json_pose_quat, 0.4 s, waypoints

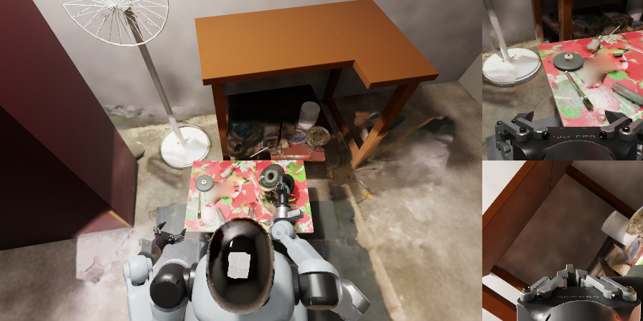R 546 -179 171, 100 -5 1, -2 -57 -82, 13. L 296 325 121, 78 -22 -59, -27 -96 1, 102. Camera -118 -14 1293, 55 3 -83, 2 -100 -2
{"right": {"position": [0.546, -0.179, 0.171], "rotation": [0.314, -0.615, 0.340, -0.638], "gripper": 0.013}, "left": {"position": [0.296, 0.325, 0.121], "rotation": [0.065, 0.884, -0.118, 0.448], "gripper": 0.102}}

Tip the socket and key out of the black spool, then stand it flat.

{"right": {"position": [0.539, -0.252, 0.136], "rotation": [0.435, -0.530, 0.465, -0.561], "gripper": 0.000}}
